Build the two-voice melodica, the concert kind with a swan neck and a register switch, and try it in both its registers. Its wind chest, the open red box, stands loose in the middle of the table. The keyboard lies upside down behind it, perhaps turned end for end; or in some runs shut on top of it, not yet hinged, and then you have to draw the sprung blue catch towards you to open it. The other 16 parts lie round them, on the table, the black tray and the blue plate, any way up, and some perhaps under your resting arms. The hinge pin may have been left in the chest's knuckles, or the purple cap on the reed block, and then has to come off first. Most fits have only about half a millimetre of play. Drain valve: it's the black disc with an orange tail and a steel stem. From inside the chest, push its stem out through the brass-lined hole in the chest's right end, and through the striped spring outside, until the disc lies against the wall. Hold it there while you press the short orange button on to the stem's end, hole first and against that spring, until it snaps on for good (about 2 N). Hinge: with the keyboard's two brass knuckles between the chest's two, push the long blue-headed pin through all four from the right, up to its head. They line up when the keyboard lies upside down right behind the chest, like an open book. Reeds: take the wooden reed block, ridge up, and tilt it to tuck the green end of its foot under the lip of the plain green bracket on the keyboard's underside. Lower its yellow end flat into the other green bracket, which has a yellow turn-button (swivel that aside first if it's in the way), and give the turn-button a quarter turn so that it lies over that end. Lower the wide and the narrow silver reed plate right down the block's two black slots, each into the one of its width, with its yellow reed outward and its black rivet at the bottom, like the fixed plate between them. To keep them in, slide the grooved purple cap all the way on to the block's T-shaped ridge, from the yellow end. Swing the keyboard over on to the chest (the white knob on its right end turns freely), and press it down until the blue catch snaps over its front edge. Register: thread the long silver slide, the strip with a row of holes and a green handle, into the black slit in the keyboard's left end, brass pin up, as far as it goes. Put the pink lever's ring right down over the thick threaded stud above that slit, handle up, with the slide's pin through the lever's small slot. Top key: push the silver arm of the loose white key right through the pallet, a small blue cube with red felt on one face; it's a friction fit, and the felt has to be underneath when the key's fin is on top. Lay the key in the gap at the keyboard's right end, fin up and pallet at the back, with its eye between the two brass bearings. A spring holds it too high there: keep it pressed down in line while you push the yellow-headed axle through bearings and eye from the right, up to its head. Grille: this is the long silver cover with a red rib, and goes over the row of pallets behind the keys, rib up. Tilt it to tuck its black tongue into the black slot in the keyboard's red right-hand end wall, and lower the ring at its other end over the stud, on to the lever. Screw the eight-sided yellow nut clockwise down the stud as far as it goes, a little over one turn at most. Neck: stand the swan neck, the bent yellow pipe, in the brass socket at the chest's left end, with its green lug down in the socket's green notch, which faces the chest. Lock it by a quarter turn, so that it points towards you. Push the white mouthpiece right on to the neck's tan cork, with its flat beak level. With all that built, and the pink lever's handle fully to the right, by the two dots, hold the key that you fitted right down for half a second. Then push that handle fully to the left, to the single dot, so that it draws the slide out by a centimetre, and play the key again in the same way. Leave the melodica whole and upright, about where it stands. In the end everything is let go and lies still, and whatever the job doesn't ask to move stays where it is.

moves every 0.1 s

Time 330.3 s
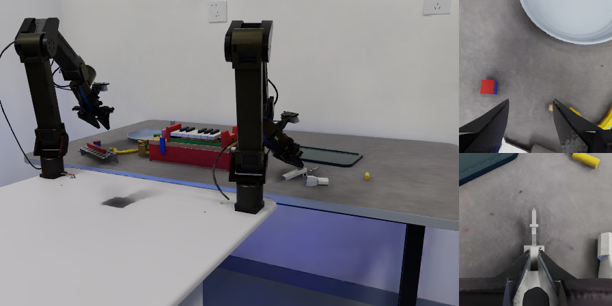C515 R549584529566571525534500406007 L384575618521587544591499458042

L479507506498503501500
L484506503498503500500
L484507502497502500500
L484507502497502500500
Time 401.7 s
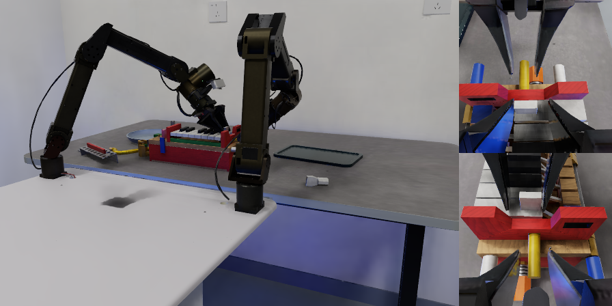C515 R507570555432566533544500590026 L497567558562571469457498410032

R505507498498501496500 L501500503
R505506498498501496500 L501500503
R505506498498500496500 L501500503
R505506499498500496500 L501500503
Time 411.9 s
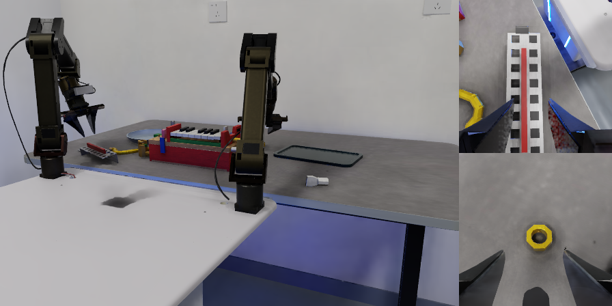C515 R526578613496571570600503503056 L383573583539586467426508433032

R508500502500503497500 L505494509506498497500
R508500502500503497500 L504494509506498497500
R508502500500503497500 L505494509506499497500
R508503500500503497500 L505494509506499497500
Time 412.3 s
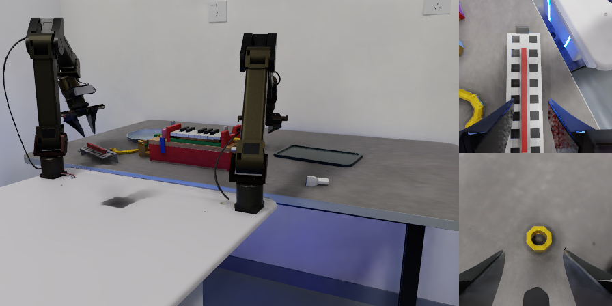C515 R526578613496571570600503503056 L383573583539586467426508433032

R508502501500503497500 L504494509506498497500
R508500502501503497500 L504494509506498497500
R508501501500503497500 L505494509506499497500
R508501501500503497500 L505494509506499497500
R508501501500503497500 L505494509506499497500
R508501501500503497500 L505494509506498497500
R508501501500503497500 L504494509506498497500
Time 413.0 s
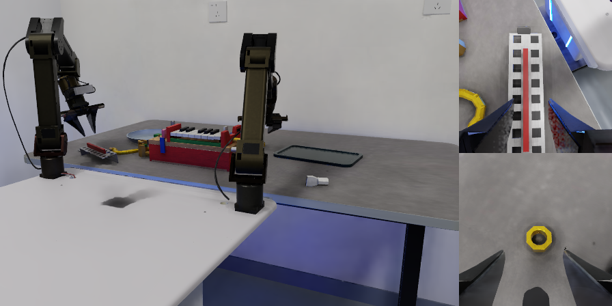C515 R526577613496571570600503503056 L383572583540586468426509433032

R508501501500503497500 L503496508505499498500
R507502500500503497500 L503497508505499498500
R505501500500502498500 L503497508505499498500
R502500501 L503496508505499498500
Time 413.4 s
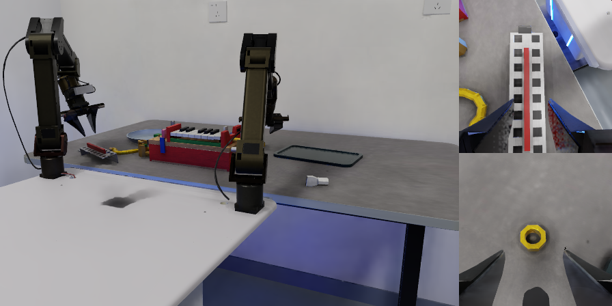C515 R528578613499572570600501501056 L383572584540586469426510433032

L503496507504499498500
L503496507504499498500
L503496507504499498500
L503496506504499498500
R500509506 L506506504504499498500
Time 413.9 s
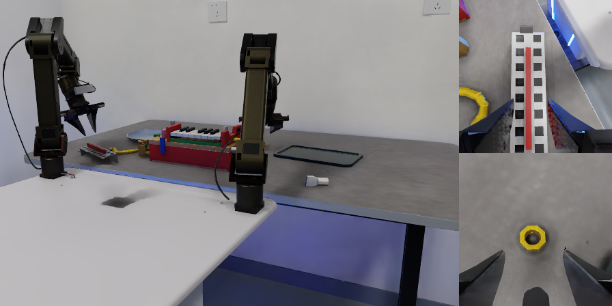C515 R528578613499571570600501500056 L384573584540586469427511433032

R499518512500498500500 L509517501504500498500
R498514509 L507513502503499499500
R498511508 L507511504504499499500
R497509511501498500500 L507512502503499498500
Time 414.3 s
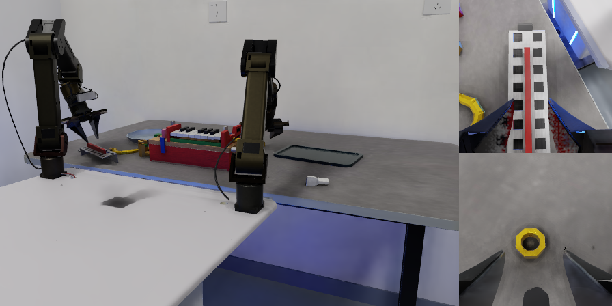C515 R528584617499572570600500501056 L386578582540586470426511434032

R496511509 L506512502503499498500
R496510507500497501500 L506510503503499499500
R497507507 L506508503503499499500
R498506506 L505507503503499498500
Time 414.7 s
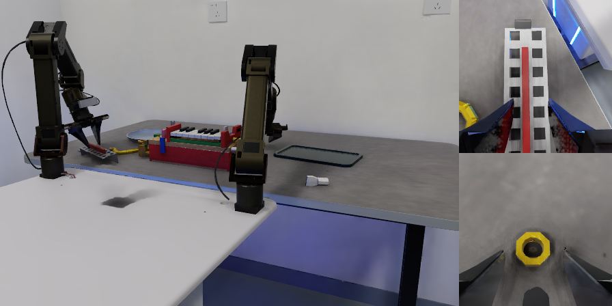C515 R527588619498572569600501503056 L387583581540586470426512434032

R499504503 L504504504503499498500
R498503504 L504503504
R498504505 L505504504
R498506505 L505505503
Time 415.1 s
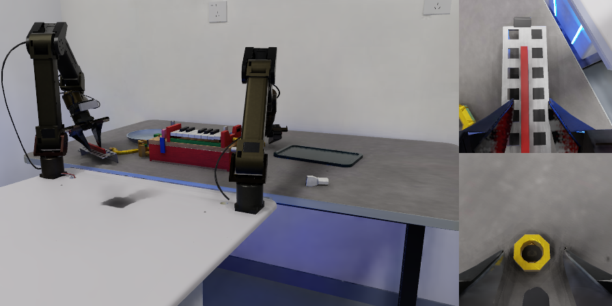C515 R528590621498572569600501503056 L388585581541586470426512434032

R498506504 L505505503
R497503503 L504503504
R497501502 L502502505
R498500501 L501502505
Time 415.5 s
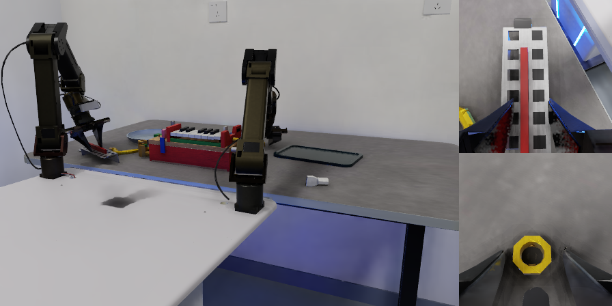C515 R527591622497572569600501503056 L389585581542586471427513433032

R498500500 L500502505
R498500500 L500502505
L500502505
R498500501 L500502505
R498500501 L500502505
L500502505
R498500500 L500502504
L500502504
L500502504
L500502504
L500502504
L500502503
L500502503
L500502504
L500502504
L499501503
R500500500500500500460 L499502503501500501468
R500500500500500500460 L499502504501500501468
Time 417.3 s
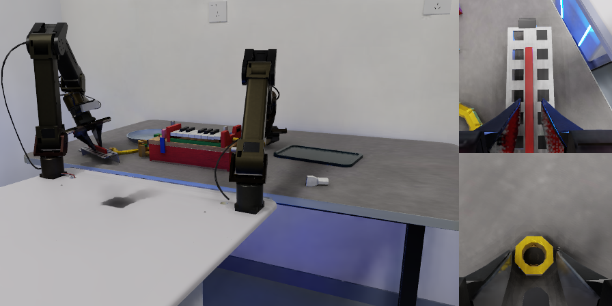C515 R527591622497572570600501504038 L390585582545585472428516433013

R500500500500500500460 L496502501501500503482
R500500500500500500467 L495503500501501503495
R500500500500500500467 L495503500500501503495
R500500500500500500467 L496503500500501503495
L496503500500501503495
L495503501
L495503501
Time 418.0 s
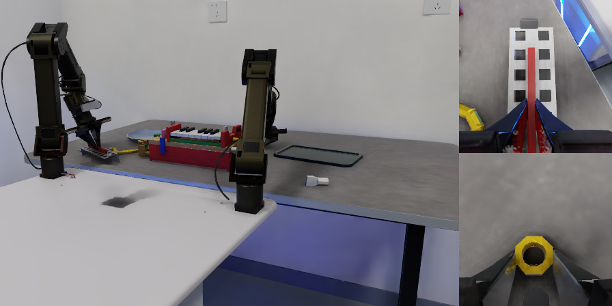C515 R527591622497572570600501504034 L390585582544585472428516433007

L495503501
L495503500501500503495
L495503500501500503495
L496503501501501503495
L496503501501501503495
L495503501
L495503501
L495503501
L495503501
L495503501
R500489500 L496491501
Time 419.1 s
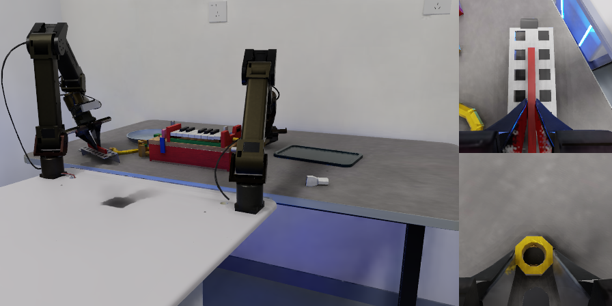C515 R527591622497572569600501504034 L390585582544585472428515433007

R500478500 L496480500
R499470495 L499470500502500501495
R499467491 L506464497502498497495
R497469475501501499490 L513458497507497493495
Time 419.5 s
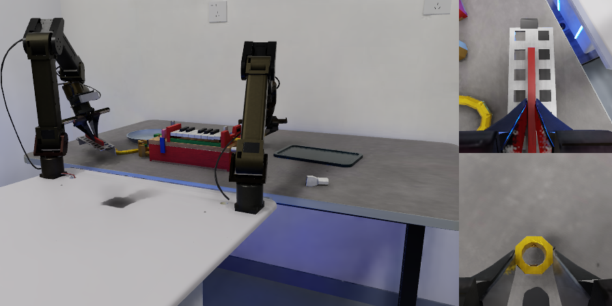C515 R527580619497571570600501504034 L388576583540589477426516434007

R496471461501502498490 L520452497513496491495
R496467456503503497490 L524448498516496488495
R497464456504504496490 L525447498516497487495
R498464455504504496490 L529447498516497486495
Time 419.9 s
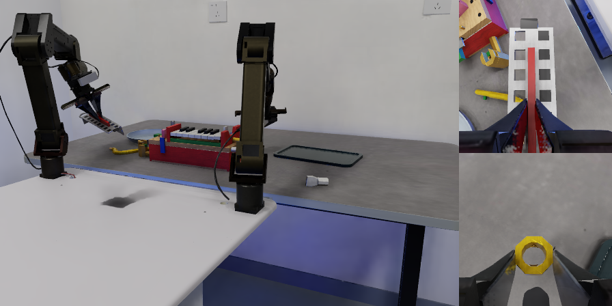C515 R524568601500570572600498502034 L395558583549587497431537438007

R497465454504504497490 L533446499515498486495
R496466453504504497490 L544451498509497487495
R495467452503504497490 L552457498504496489495
R490475460503504498490 L550470498498495493495
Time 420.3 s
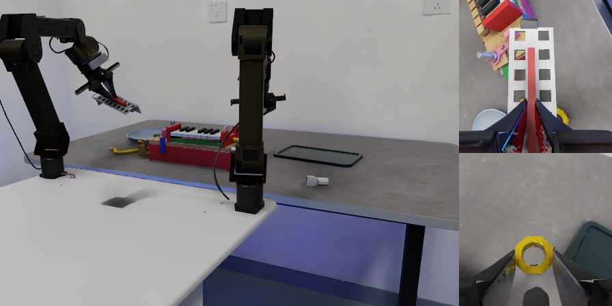C515 R521555584505565575600494499034 L411543581557582507436549441007

R486482467503504499490 L544481500494494496495
R484486470503504500490 L540488500491493499495
R492489481502503500490 L527490500495495498495
R488491484503503501490 L528490499495495498495
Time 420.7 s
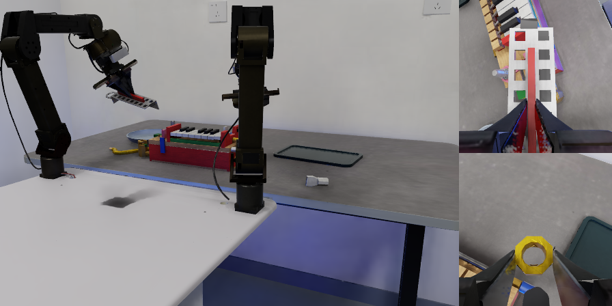C515 R515551574506563578600493497034 L423542581554584502438542433007

R479493480504504501490 L535491499494495500495
R473489477506504501490 L542491499492495500495
R486491486505504501490 L528491500495496499495
R487491487505504501490 L528491499495495499495
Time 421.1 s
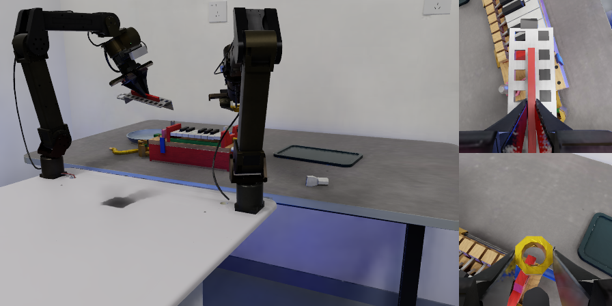C515 R505549567507559580600494496034 L434542581550587498440533427007

R480490483505504501490 L534491499495494500495
R474488479506504501490 L542492497493494500495
R486492486504504501490 L528492499495496499495
R487494486504505501490 L527492498496496499495
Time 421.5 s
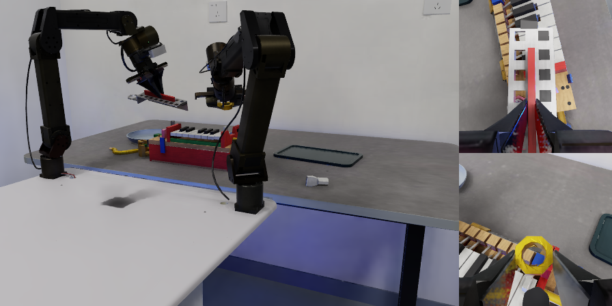C515 R496546561507554584600495495034 L446542580546589495444525421007

R480493483505505501490 L533491498495495500495
R474491480506504501490 L542492496494494501495
R488493487504505501490 L527493497495495500495
R486498495505505502490 L526496497496495500495
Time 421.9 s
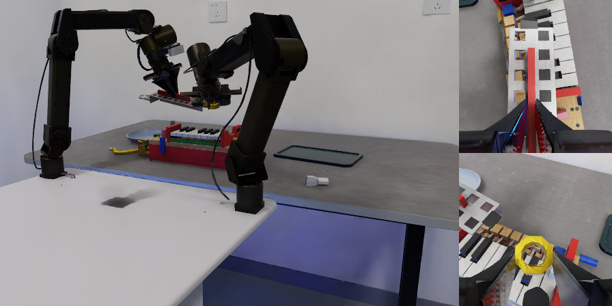C515 R486544556508550586600496493034 L457542580542591493448518417007

R477502500507505502490 L532498497495494501495
R468503502509504504490 L540502497495494501495
R483498502507504504490 L526499496496496500495
R484498505505504503490 L521504498496496501495
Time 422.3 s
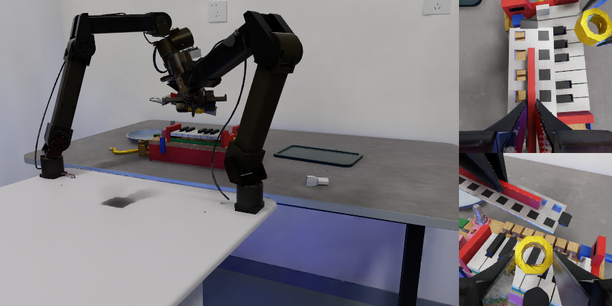C515 R475547556507544589600499492034 L468545579537592492452511413007

R478503509503504501490 L525510497495496502495
R470508511502503501490 L530517498494496504495
R484502507502503501490 L520508496495498502495
R484500507503503502490 L514504496496498500495
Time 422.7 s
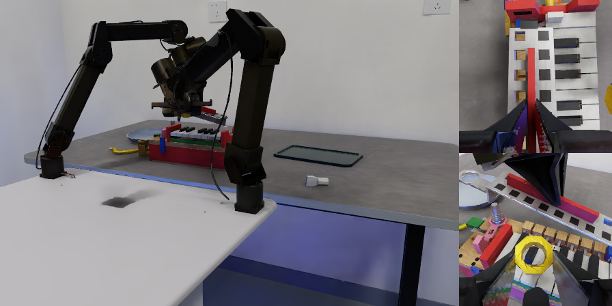C515 R465551559508544589600499492034 L476552579531594488456503410007

R478503509502503501490 L514505497497498499495
R473508510 L516509499497498500495
R484503507502503501490 L513505499
R488501506502503501490 L508501497
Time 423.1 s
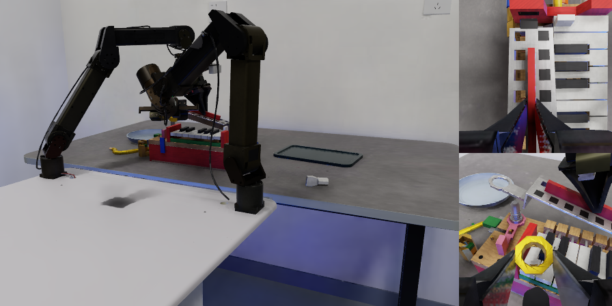C515 R455554562508544589600499492034 L479556579528595487458500409007

R488500506502503501490 L505499498498500497495
R488502505502503501490 L505500499499500497495
R491501504502503501490 L506499499499500496495
R494499504502503500490 L505498499499500496495
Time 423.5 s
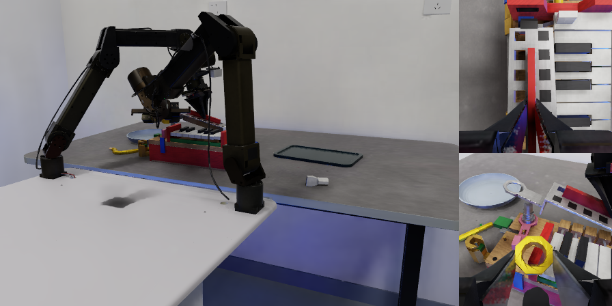C515 R449556564508544590600500492034 L479559579527595487459499409007

R496498503501503500490 L505495499499501496495
R497499503 L506494498499501496495
R498500502 L505494498499500496495
R499501502 L505495499499500496495
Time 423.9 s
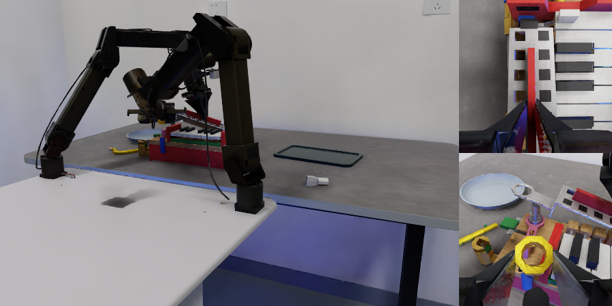C515 R446557565508544590600500491034 L479560579527595487459499409007

R498500502 L505495499499501496495
L505493498499501496495
R503498500 L505493498499500496495
R505497500 L505492498499500496495
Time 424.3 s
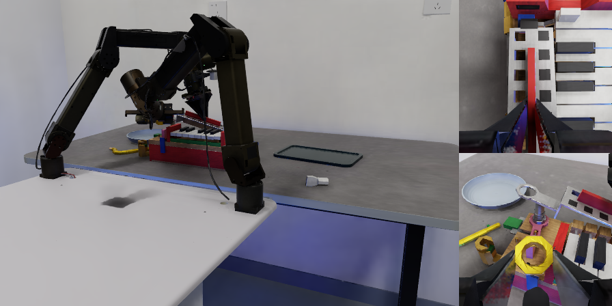C515 R445557566508544590600500491034 L479561579527595487459499409007

R505497500 L505492499499500496495
R504498500 L505492499499501496495
R503498500 L505492498499501496495
R503498500 L505492498499501496495
R503498500 L505492498499500496495
R503498500 L505492499499500496495
R503498500 L505492499499501496495
R503498500 L505492498499501496495
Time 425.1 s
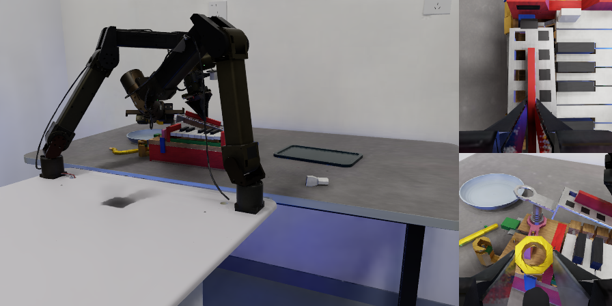C515 R446557566509543590599500490034 L479561579528595487459499409007

R503498500 L505492498499500496495
R502499500 L505492498499500496495
L504492498499501496495
L504491498499501496495
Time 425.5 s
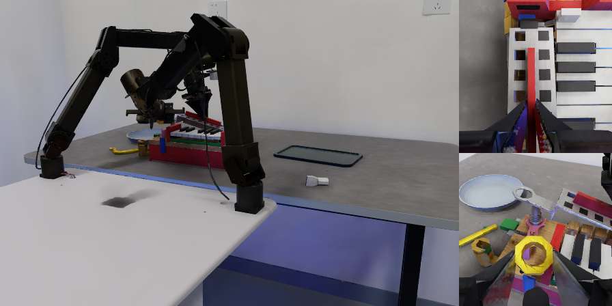C515 R446557566510543590599499489034 L479561579528595487459500409007

L505491498499501496495
L506491498498501495495
L507491498498501494495
L510491496498501493495
L511491495498501493495
L509490496498501494495
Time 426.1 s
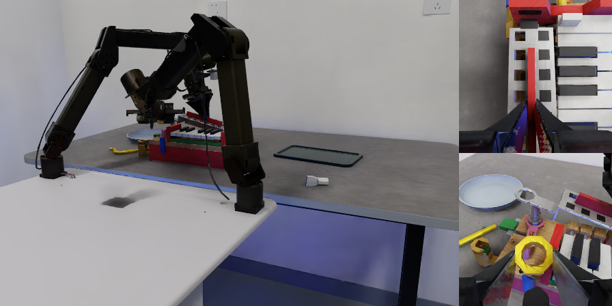C515 R446557566510543590599499489034 L481561579530594487459500409007

L507491497498501495495
L506491496498501496495
L506491496498501496495
L506491496498501496495
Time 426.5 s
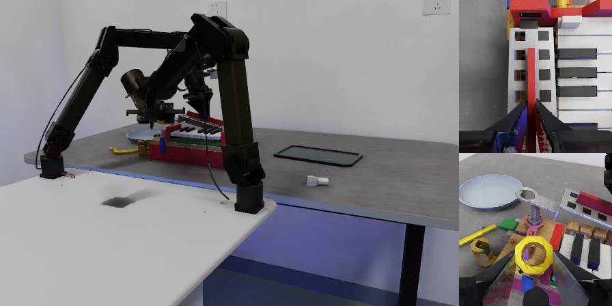C515 R446557566510543590599499489034 L481561579531594487459501409007

L505492497498501496495
L505492497498501496495
L505493497498501496495
L505493497498501496495
L505493497498501496495
L506492497498501496495
L506492497498501496495
L504493498498501497495
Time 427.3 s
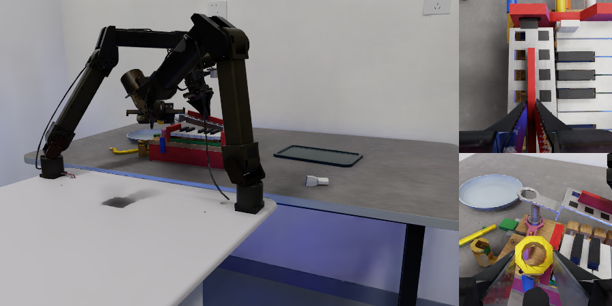C515 R446557566510543590599499489034 L481560579532594486458500409007

L503495498
L503496497
L503497498
L503497498
L503497498
L503496498
L503497498
L503497498
L503497498
L503497498
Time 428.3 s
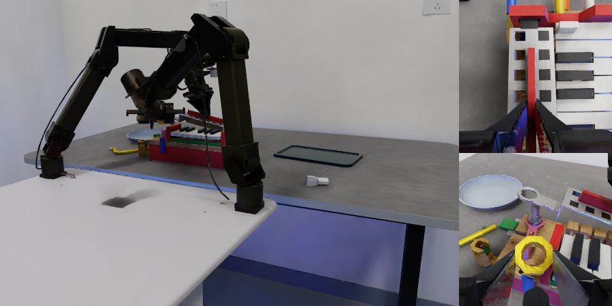C515 R446557566510543590599500489034 L481559578532594485458500409007

L503498498
L503500499
L503502499
L502503499
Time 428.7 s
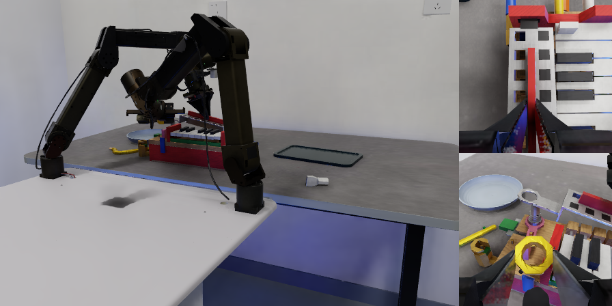C515 R446557566510543590599500489034 L482560578532593485458499409007

L502501499
L502498500
L502496500
L502496500
L502496500
L501497499
L501497499
L501497499
L501496500
L501496500
L501497499
L502497499
L502497499
L503496499
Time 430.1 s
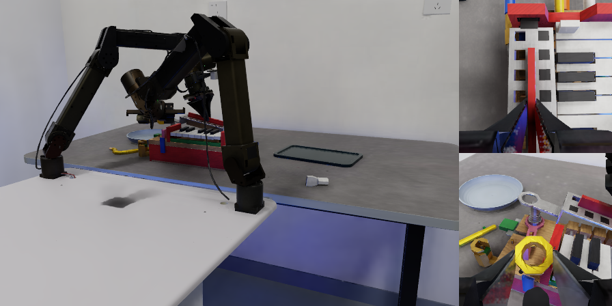C515 R446557566510543590599500489034 L482561578532593484458499409007

L505496498501500499495
L506497497
L508497496
L506498497500500497495
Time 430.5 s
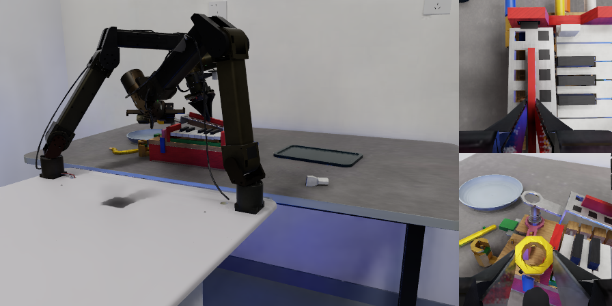C515 R446557566510543590599500489034 L483561578532594485458500409007

L505500498499500495495
L503500499498500494495
L502499499497500494495
L502498499497500494495
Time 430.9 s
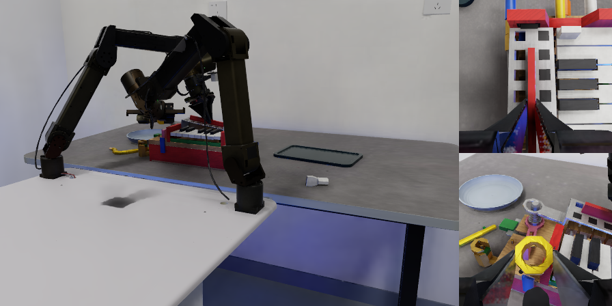C515 R446557566510543590599500489034 L483563577536592484459500409007

L502498499497501494495
L503497499499501495495
L503496498499501496495
L502495499
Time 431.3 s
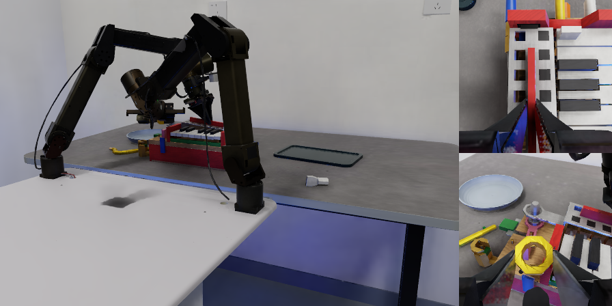C515 R446557566510543590599500489034 L483564577539590482459500409007

L502495499
L502495499
L502496499
L502496499
L502495499
L502495499
L502496499
L502496499
L502495499
L502495499
L502496499
L502497499499501496495
L502498500499501495495
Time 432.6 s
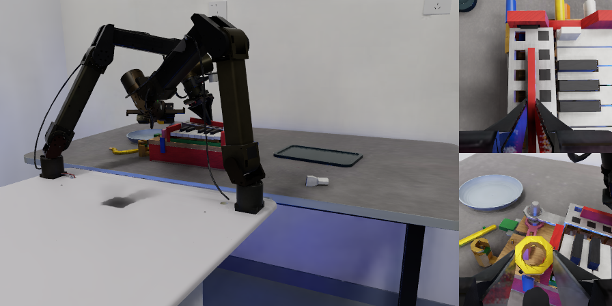C515 R446557566510543590599500489034 L484564577541590482459500409007

L502498499498501495495
L502498499498501495495
L502497498498501495495
L502496498499501496495
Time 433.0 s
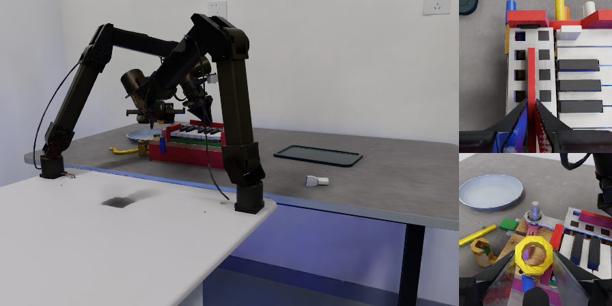C515 R446557566510543590599500489034 L483565577544588480459500409007

L503495499499501497495
L503495499
L502495498
L502495498
L502495499
L502495499
L502495498
L502495498
L503495498
L503495498
L502495499
L502495499
L502495499499501497495
L502496499499501497495
L503496499499502496495
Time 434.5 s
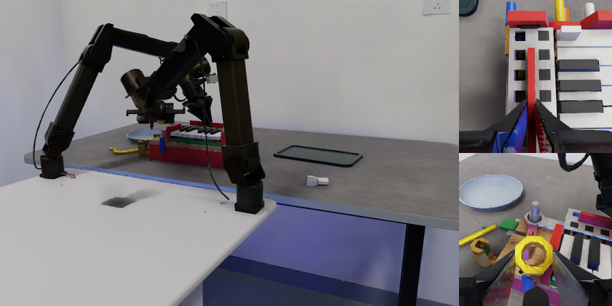C515 R446557566510543590599500489034 L484565577545587479458499409007

L502497499499501496495
L502497499499501496495
L502497499499501497495
L502496499499501497495
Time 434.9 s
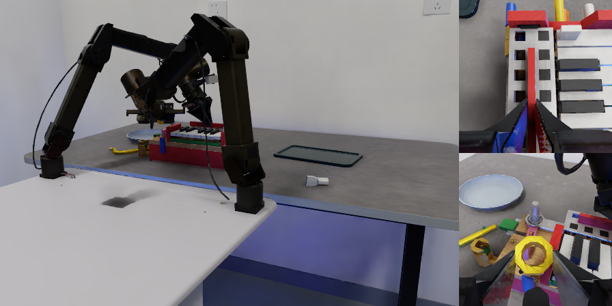C515 R446557566510543590599500489034 L484565577546586478458500409007

L502496499
L502496499
L502496499
L502496499
L502496499
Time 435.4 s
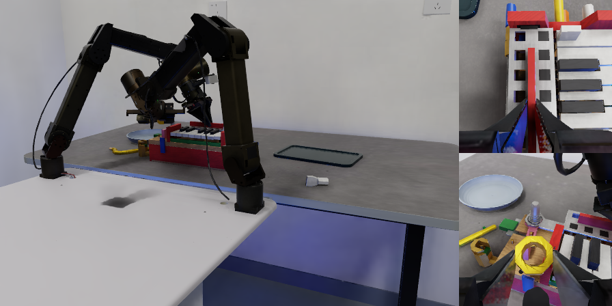C515 R446557566510543590599500489034 L484565577547586478458500409007

L502496499
L502496499
L502497498
L502497498
L502496499
L502496498
L502496498
L502497499500500499519
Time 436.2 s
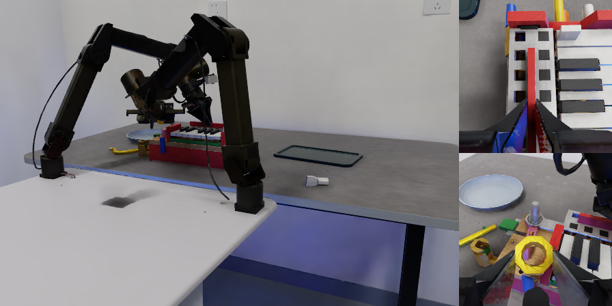C515 R446557566510543590599500489034 L484565577547585478458500409009

L501498499500500499519
L501498500500500500513
L499502501
L498504501
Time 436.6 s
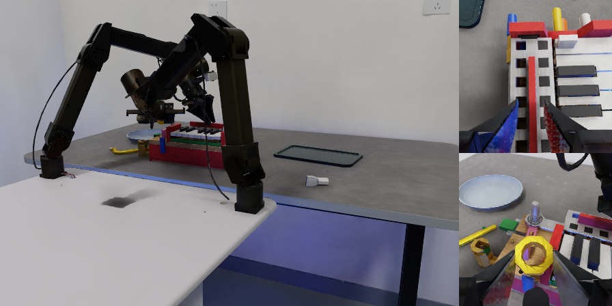C515 R446557566510543590599500489034 L485563577550584477457500410024

L497505501
L497505501
L497505501
L497505501
L497505501
L497505501
L498505501
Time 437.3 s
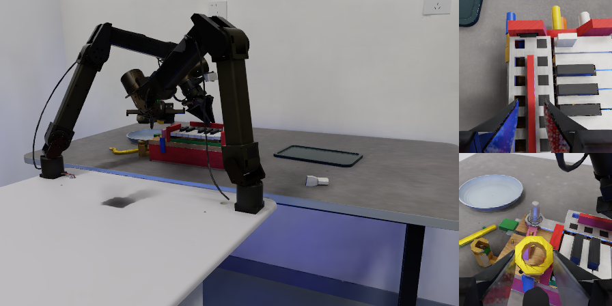C515 R446557566510543590599500489034 L484564577549584477457500410024

L499504501
L499502501
L499501501
L499502501
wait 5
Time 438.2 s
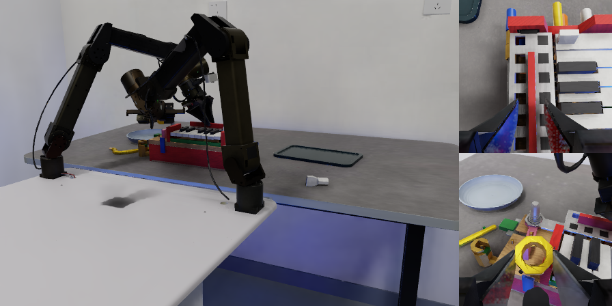C515 R446557566510543590599500489034 L484564577548585477457500410024

hold
hold
R500500501500499500490 L496490502
R500500503499498500490 L491479504
R500499505498498499490 L487474506499496501500
